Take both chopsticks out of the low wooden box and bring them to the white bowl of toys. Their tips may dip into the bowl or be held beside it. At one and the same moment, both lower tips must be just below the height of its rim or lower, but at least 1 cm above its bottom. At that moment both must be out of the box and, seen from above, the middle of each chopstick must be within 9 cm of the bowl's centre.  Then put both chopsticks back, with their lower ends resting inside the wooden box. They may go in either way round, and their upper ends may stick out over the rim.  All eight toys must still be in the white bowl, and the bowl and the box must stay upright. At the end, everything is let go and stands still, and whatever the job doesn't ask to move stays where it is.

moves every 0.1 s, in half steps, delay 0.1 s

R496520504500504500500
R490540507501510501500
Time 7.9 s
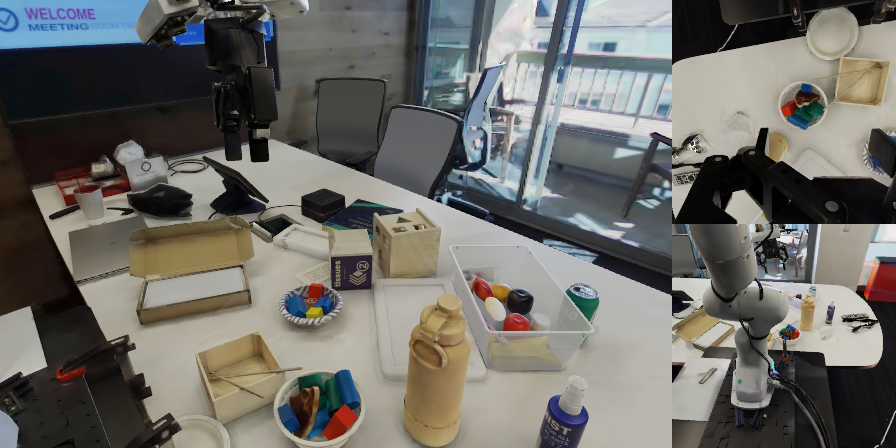C527 R468545375502596474446523581087e377448320

R484580515500522503494
R480610525503532503494
R472646534503550506490
R469668537504562507495
R472674536506572508490
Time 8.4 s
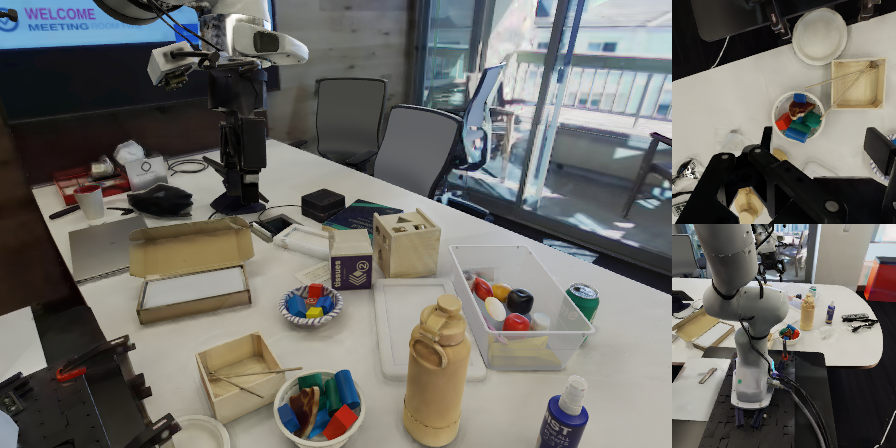C527 R463564378494596474463522590076e385448325

R474674533505576510495
R480668530505580510491
R483662530505580510495
R484664529503580508492
R485666527503580508495
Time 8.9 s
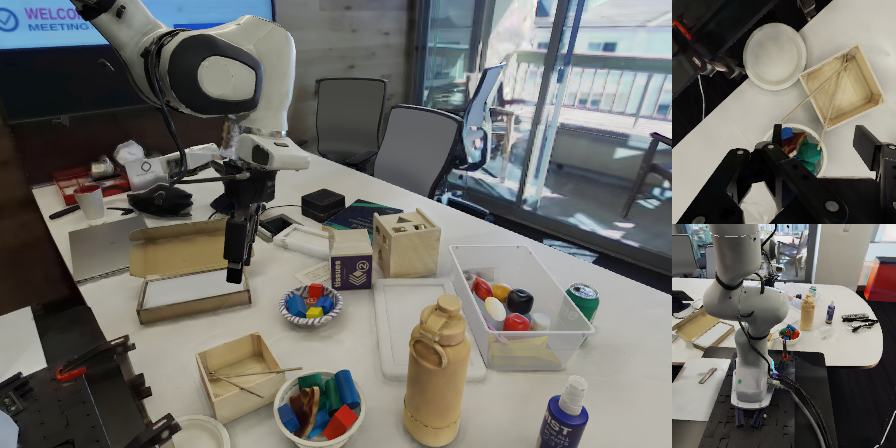C527 R457595383477596484507518598065e403452337

R485674525503578508493
R487678523503576508500
R491664519502562507500
R495648517500550506500
R502610518502536504500
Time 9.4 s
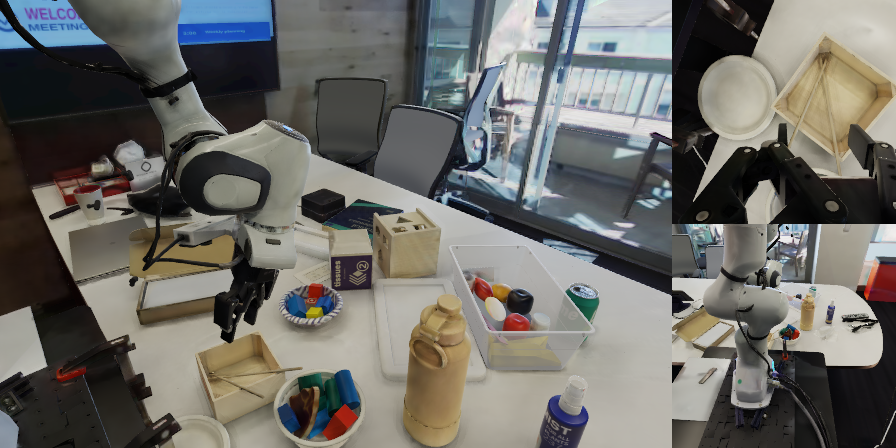C527 R452625385468595497545518587058e423462349

R506578522503528503500
R511544521501518501500
R513518518503512500500
R512504517501508499500
R512498514503508497500
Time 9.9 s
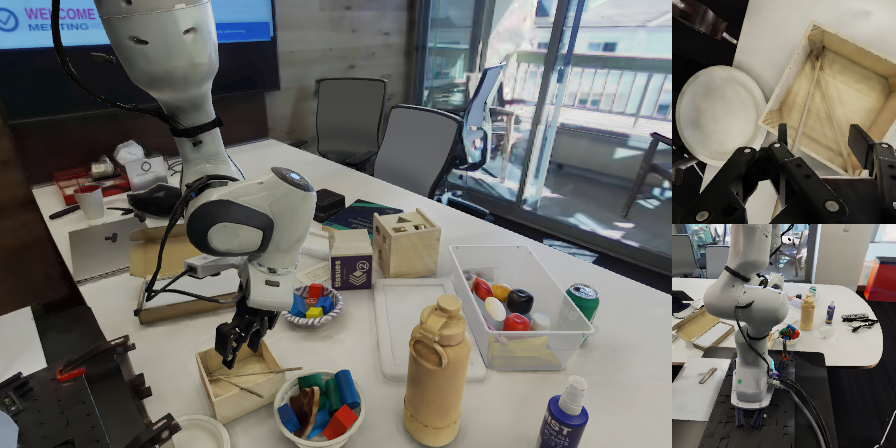C527 R452635386466594499552520583058e432470354

R509498511501506499500
R507498510501506499500
R506500508
R503500506
hold
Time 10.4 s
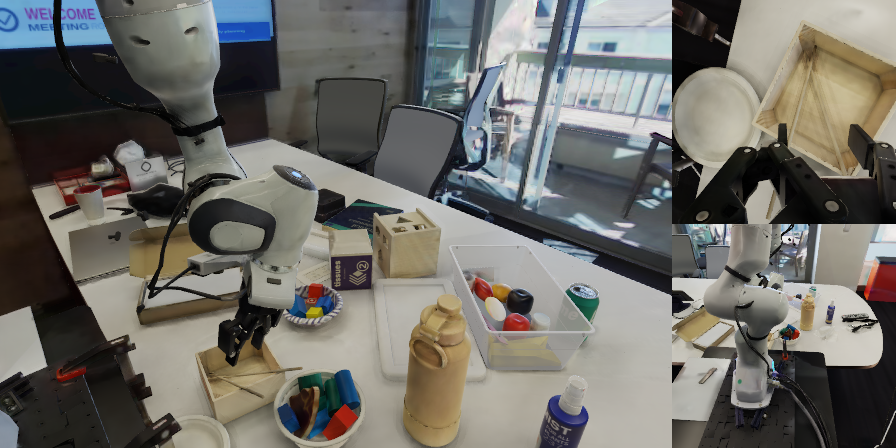C527 R453635388467594501555519582058e432471354

hold
hold
hold
R493518502
R486534503
R477552504
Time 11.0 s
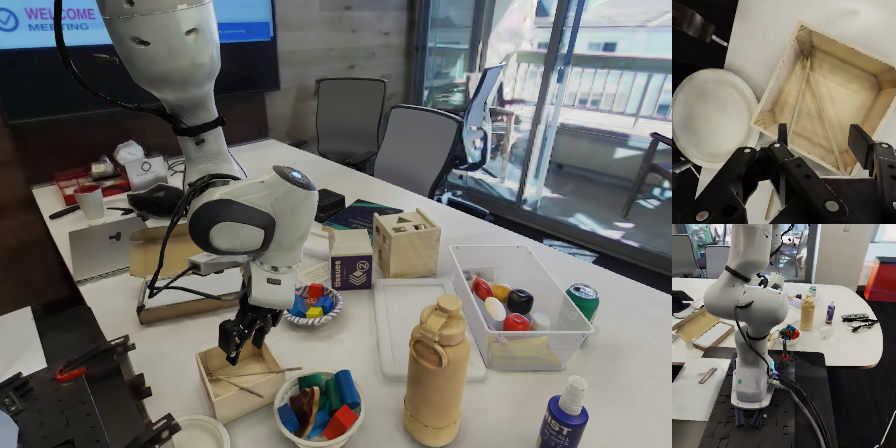C527 R453636388467594501555518581058e433472354

R473566505
R473566505
R479562505
R485558505
R487554505
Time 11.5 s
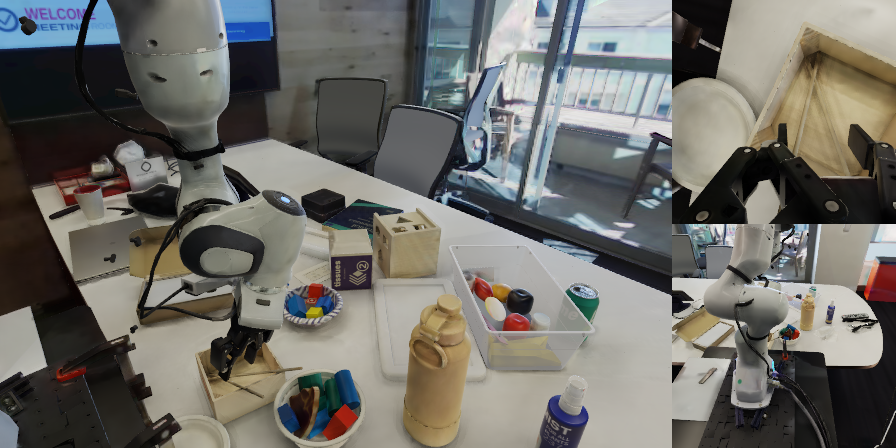C527 R448646388467594501556519581058e438479358

R489548503
R490542502
R496528502501498499460
R500514503501498499460
R501504501501498499460
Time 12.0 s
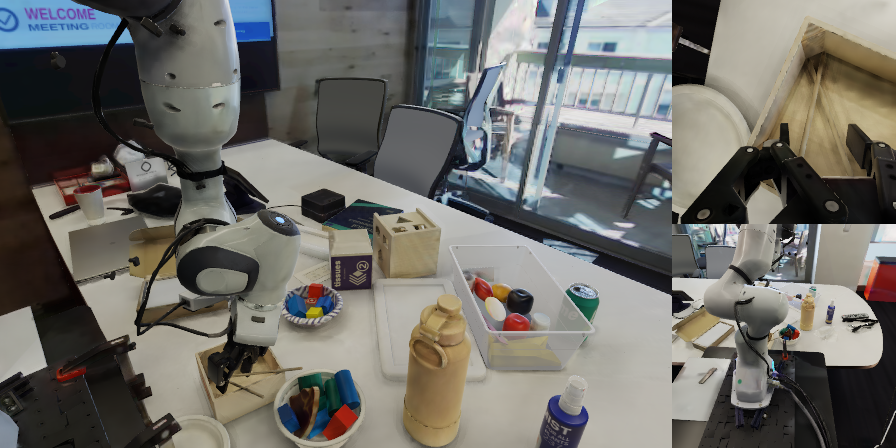C527 R446653389467594501557519580045e442484360

R504498501501496501460
R503496500501496501464
R503496497501496501474
R500496497501496501484
R500496497501496501494
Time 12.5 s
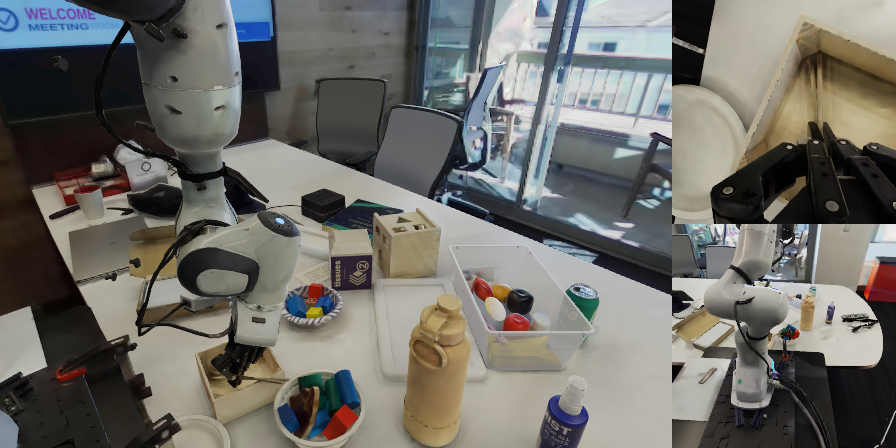C527 R446653389467594502557518580005e442485360

R500496497501496501495
R500496497500496500495
R498496496
R498496496
R498496496
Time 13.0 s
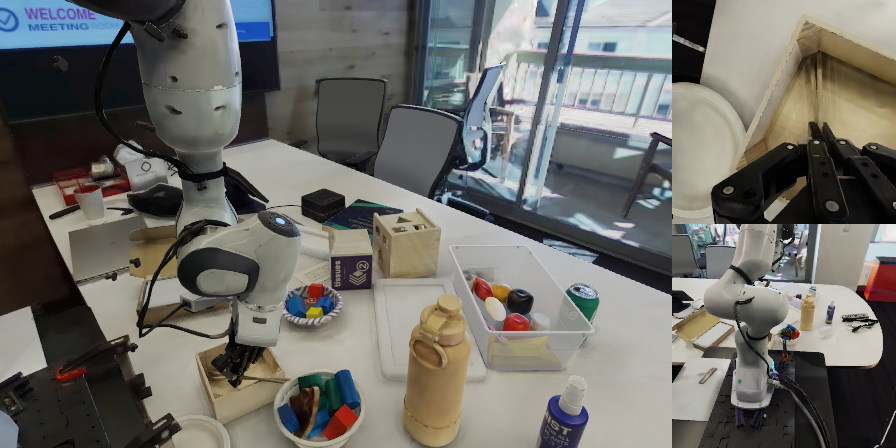C527 R446653389467594502556518581005e442485360

R498496496
R498496496
R498496496
R498496496
R498496496
R498496496
R504478496
R510462495
R518430495
R525402493
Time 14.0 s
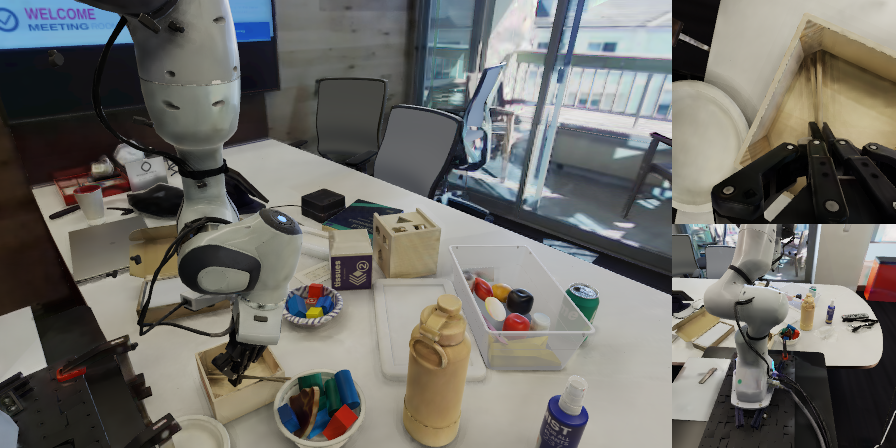C527 R447650388467594501555518581005e439481359

R535382492497502497495
R545372490494504495495
R556388489481514485495
R565410492471526476495
R565436495461534469495
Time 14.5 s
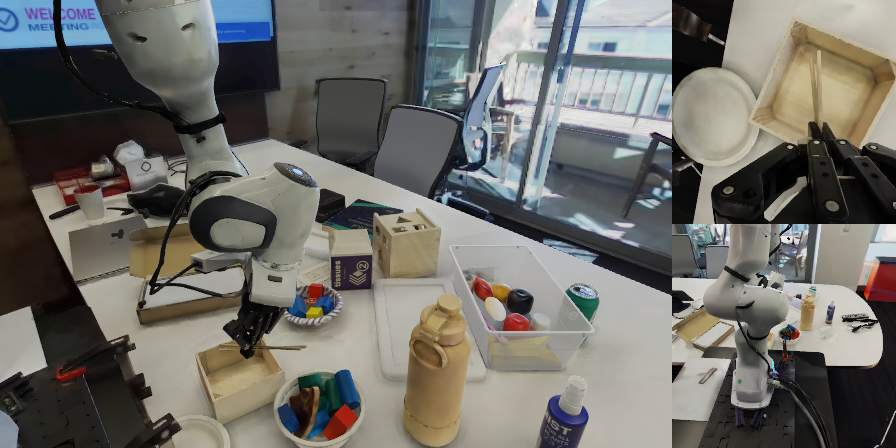C527 R458630387471596498561520577005e429469355

R562454501456538465495
R565464500455540463495
R574470503453540462495
R581474501453540462495
R589476501456538462495
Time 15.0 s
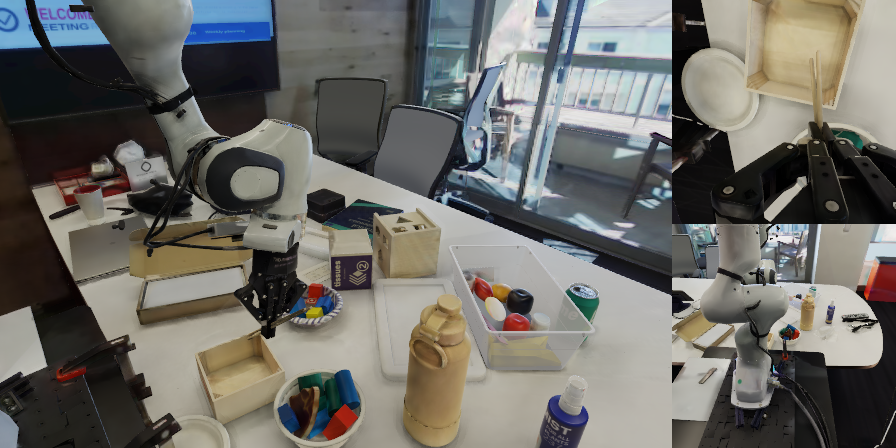C527 R467621387488597477581523554005e418465361

R589488501461534466495
R591498500463528469495
R582512500471520476495
R574518500477514478495
R557522501482508484495
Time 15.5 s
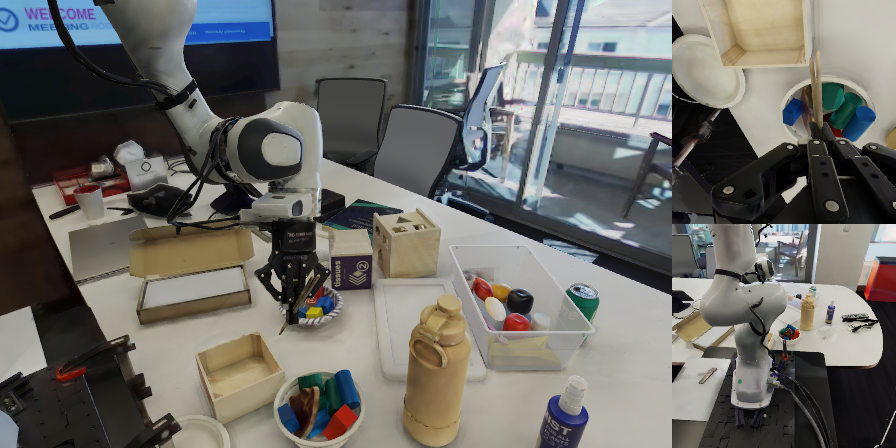C527 R478616387495592462592519535005e415467366

R541520500487504488495
R531518502490500490495
R526516502491500492495
R524514501491498492495
R523512502494498492495
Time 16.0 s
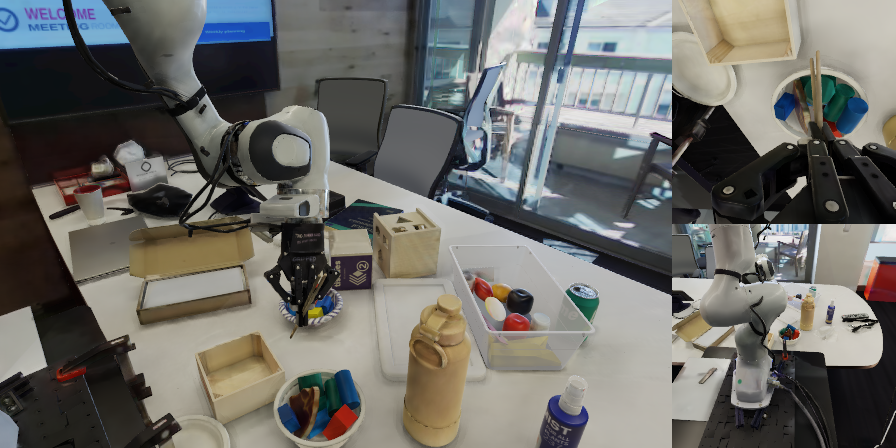C527 R481617386497591459593518532005e416470370

R520512502494498495495
R514512502
R509508503
R503504500
hold
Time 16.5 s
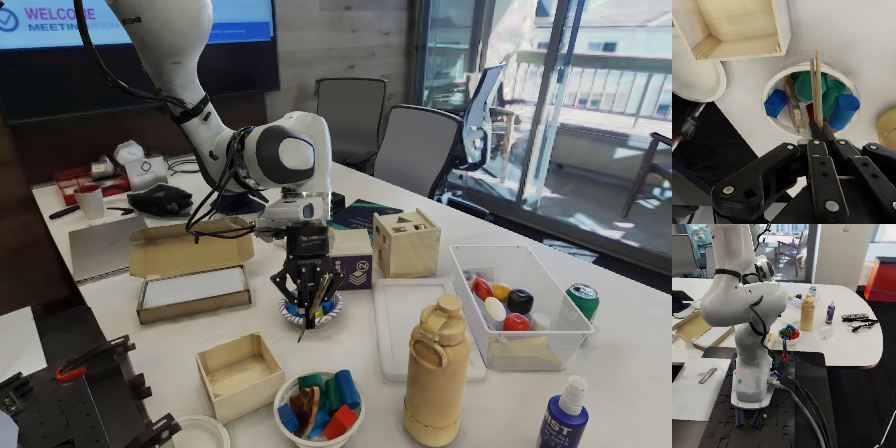C527 R484619387499590457593516532005e417472372

R497496500
R497496500
R497496500
R497496500
R497496500
R497496500
R497496500
R497496500
R497514500
R496534499
R496564502
R496592502
R499596504
R504592507
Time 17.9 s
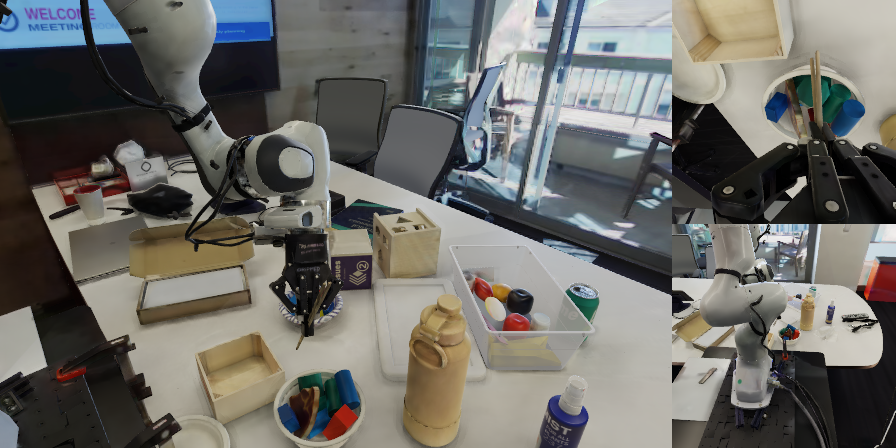C527 R482625386499589455593517533005e418475374

R509568511504502498495
R510546512507504498495
R510532515507504498495
R508524515508504500495
R506522514508504500495
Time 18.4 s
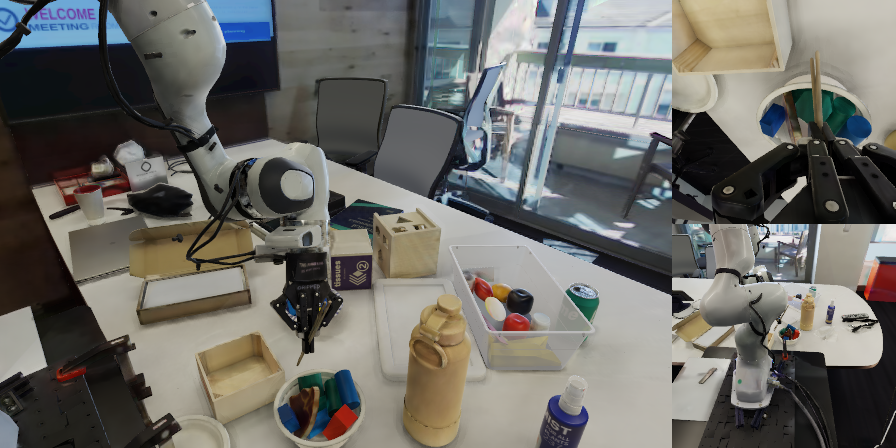C527 R483631385500589454593517533005e420480378

R503524511508504500495
R503522508506502500495
R502518504
R502510504
R500504503
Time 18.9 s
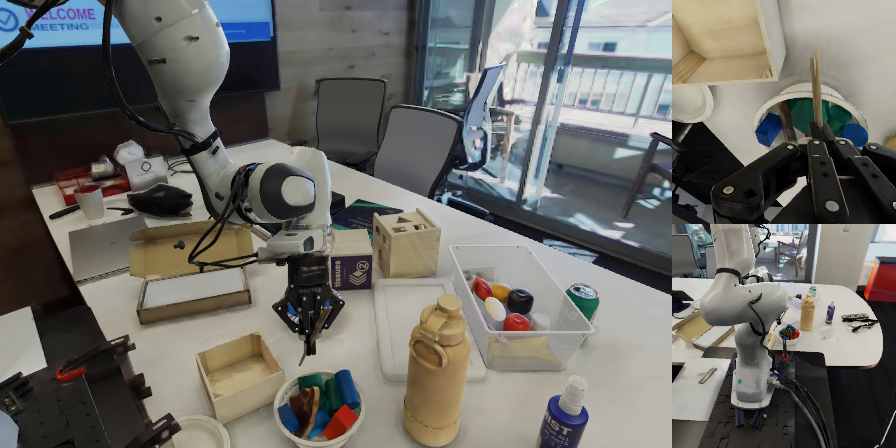C527 R483634387500590457594516532005e421481378

hold
R500496500
R500496500
R499496499
R499496499
R499496499
R499496499
R499496499
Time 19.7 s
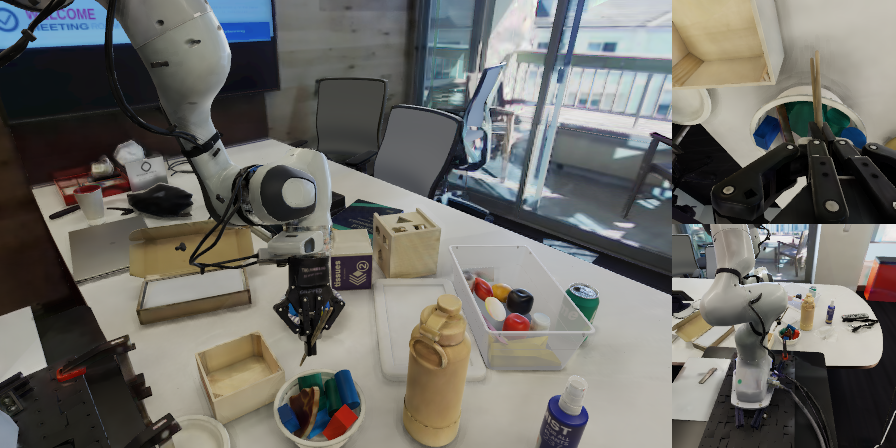C527 R483634387500590457593516532005e421481378

R499496499
R499478499
R499460499
R496432499
R491406495500498503495
R470410488506492508495
R449424485512486514495
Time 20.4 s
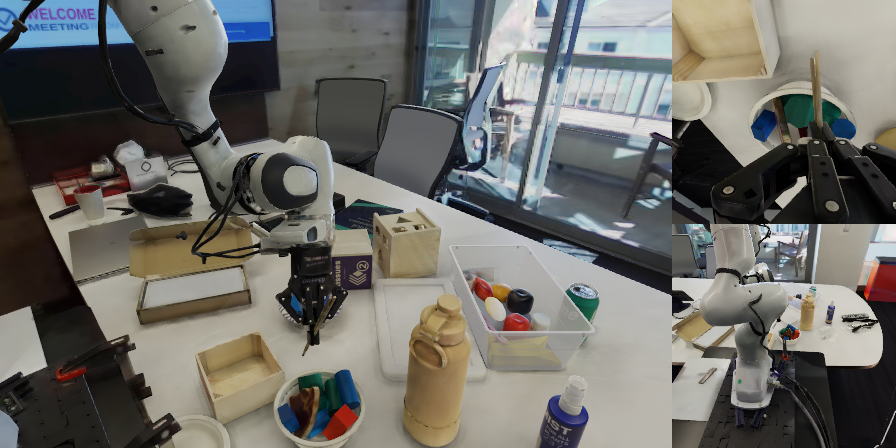C527 R485627389500592460593515534005e420477374

R433448481518480519495
R426470480522478523495
R426490486529474527495
R426502489536470528495
R427510490539466531495
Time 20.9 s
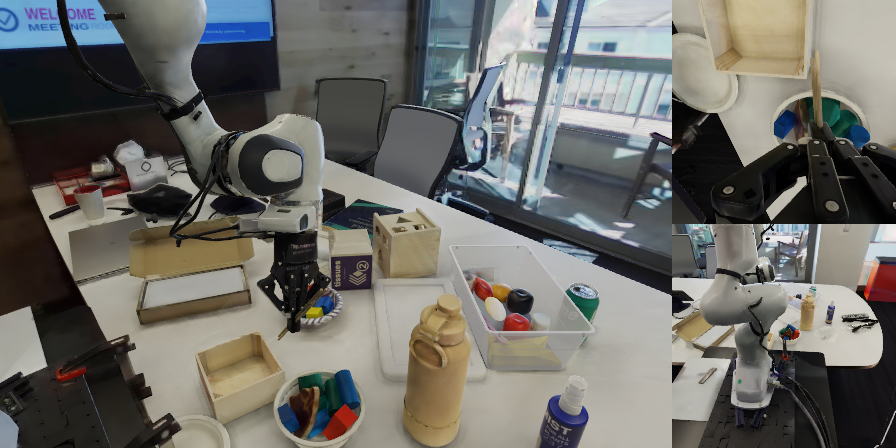C527 R474622388491596472584522550005e419468365

R427514490544464532495
R429518491542464531495
R432520491542464531495
R436520492536468526495
R440520494529472522495
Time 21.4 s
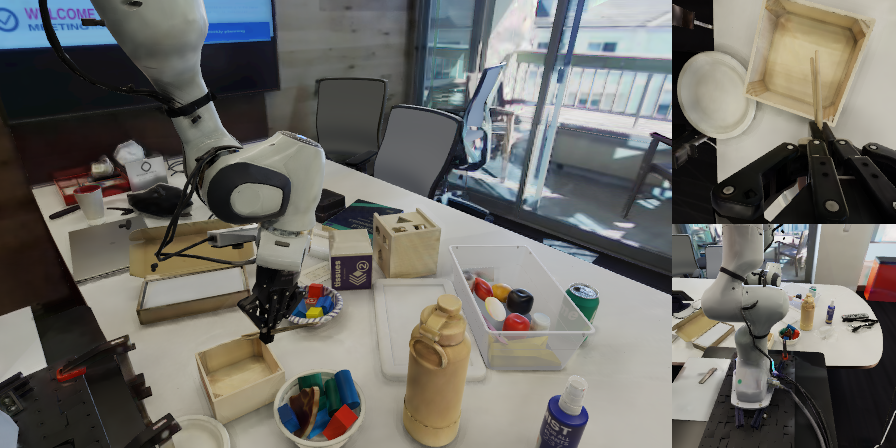C527 R462627387474596494565522573005e425466356

R449518496522480515495
R457518499515484511495
R470514500509492505495
R482512499503496503495
R489510500
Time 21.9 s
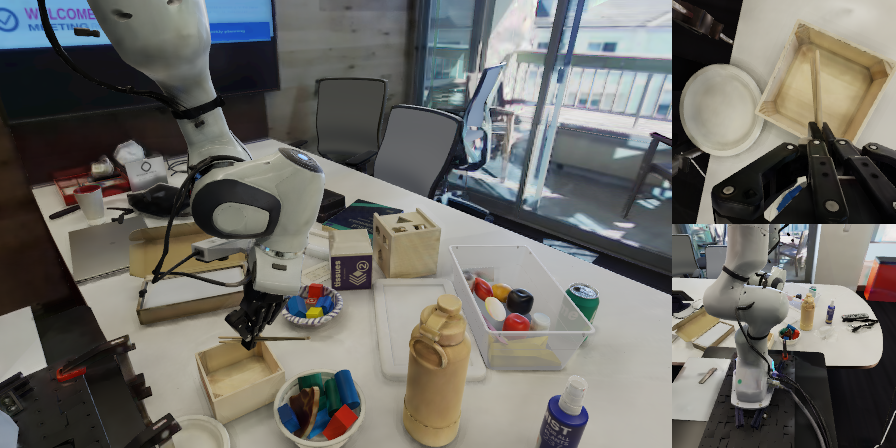C527 R456628387467594501555518581005e428466352

R492510500
R493510499
R493510499
R494508497
R496506499
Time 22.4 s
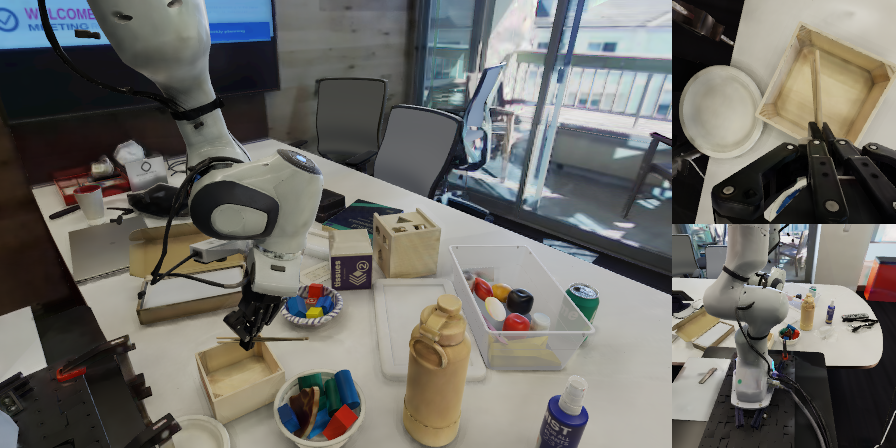C527 R455629387467594501555519582005e428467352

hold
hold
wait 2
R496514502
R490532502
R482560505
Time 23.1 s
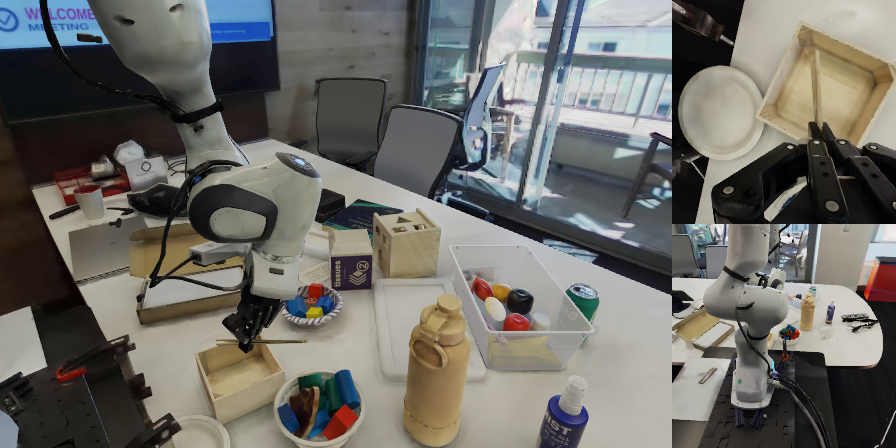C527 R455631387467594501555518581005e430469353

R476582505
R476586505
R479584505
R488572508
R493564510
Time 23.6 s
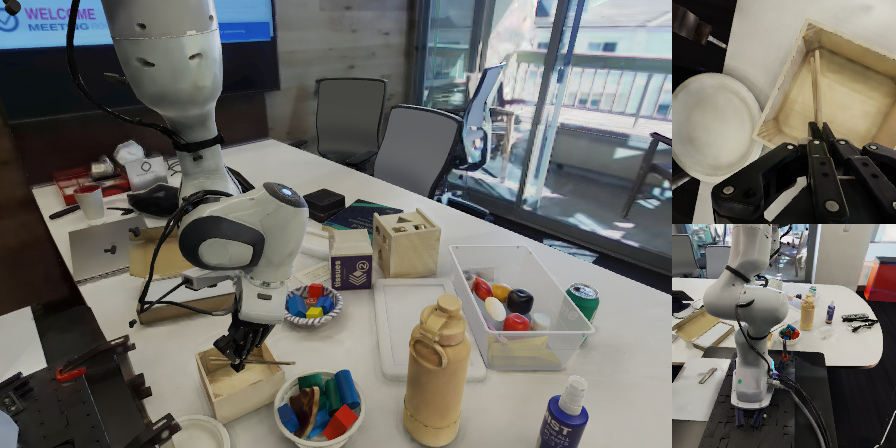C527 R449644387467594500556519580005e436476358

R498554511
R500546511
R502532510
R506520508
R507510507
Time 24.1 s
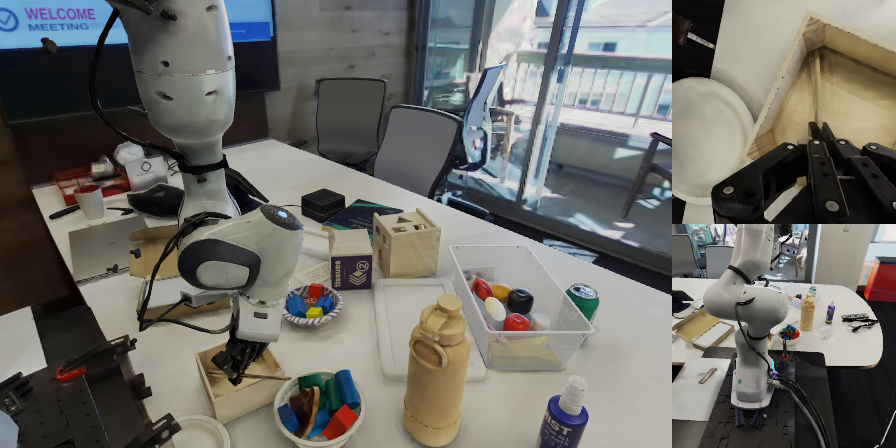C527 R447651387467594500556519580005e440482360

R509504505
R509504505
R507504504
R504504504
hold
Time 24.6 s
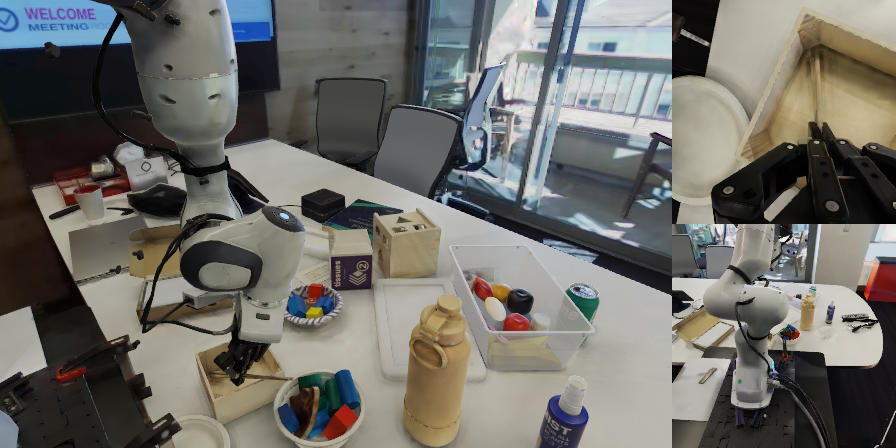C527 R448651388467595501556519581005e440483361

hold
hold
hold
R499498499501500501523
R499498499501500501523
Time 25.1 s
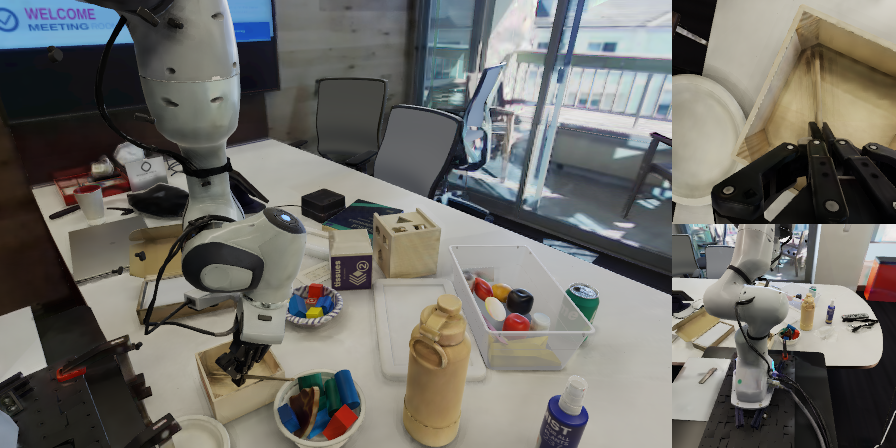C527 R449652388467594501555518581006e441484361

R499498499500500500521
R499498499500500500512
R503482500
R508466500
R517436499
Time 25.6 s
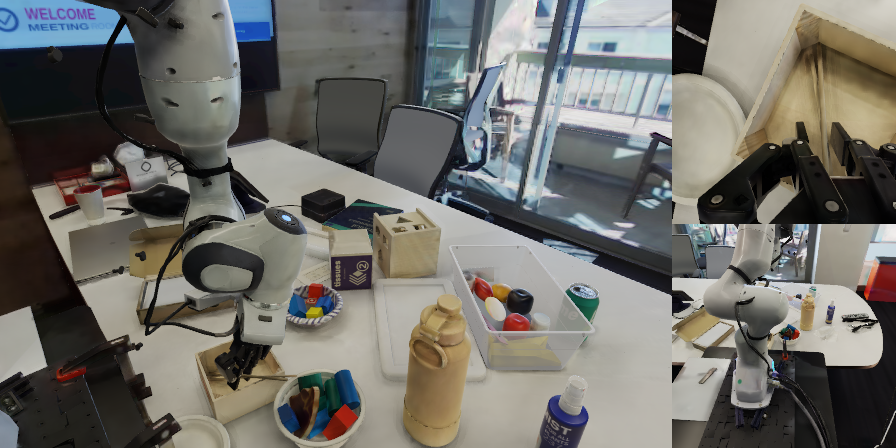C527 R449652388467594501555518581027e440482360

R524408498
R528378493499500501532
R528360488497500500532
R519362482497498500540
R512372478496498499540
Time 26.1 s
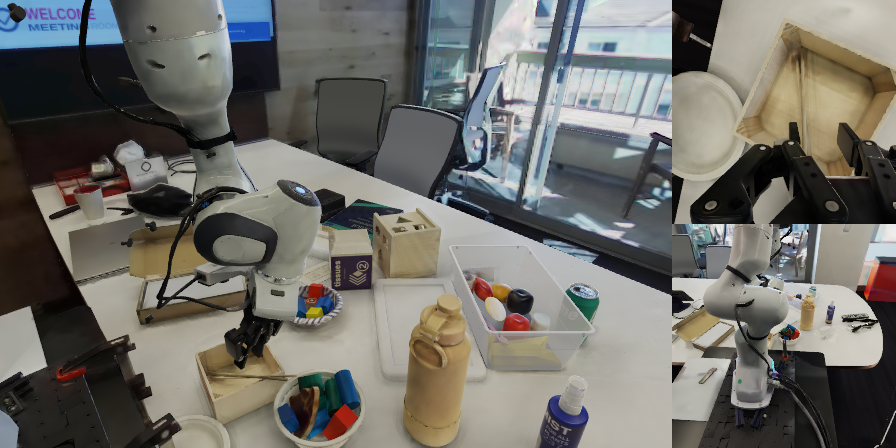C527 R455636391466594504556516582049e434473356

R501400476493498499539
R496424475493500499529
R492452476491500497520
R491472478491500497511
R489482479490500499500
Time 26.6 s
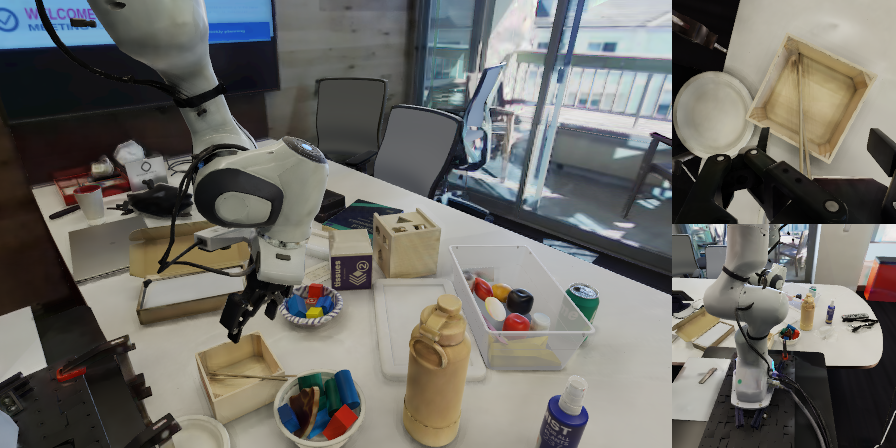C527 R457624390466594505555515582087e426465351

R491486481490500499500
R492486482490502499500
R494486483493502499500
R494486486493502499500
R495488490
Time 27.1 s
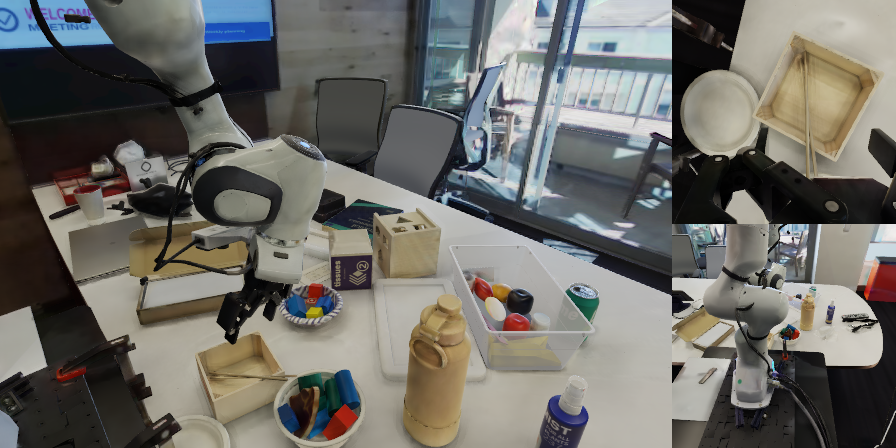C527 R456623388466594502555518582087e425464350

R497490494
R499496499
hold
hold
R501504501
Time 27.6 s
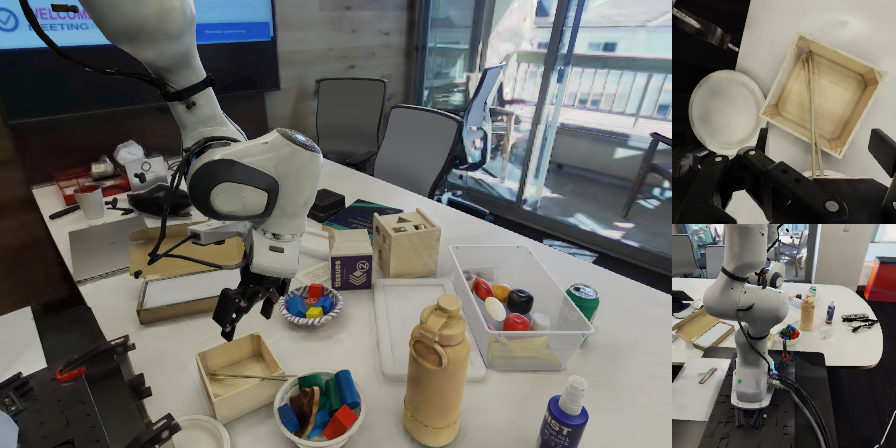C527 R455622388467594501555519581087e423463350

R501504501
R501504501
R501504501
R501504501
R501504501
R501504501
R501504501
R501504501
R501504501
R501504501
R501504501
R503502503
R503502503
R503500503
R503500503
hold
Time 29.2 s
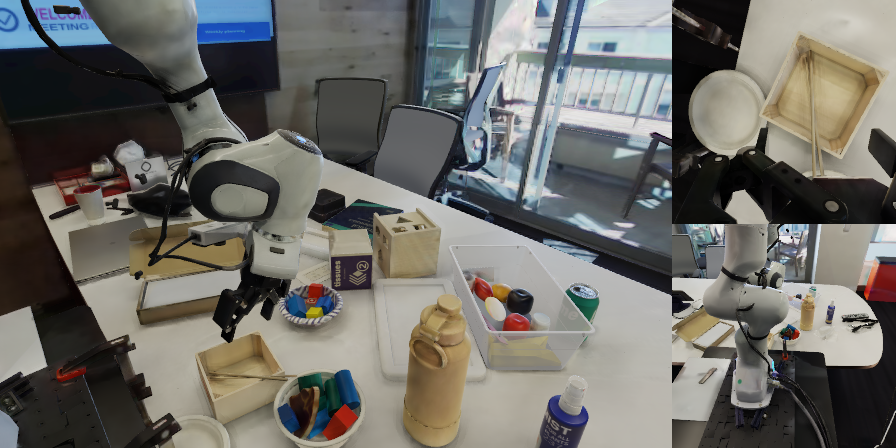C527 R455622388467594501555519581087e424463350

done
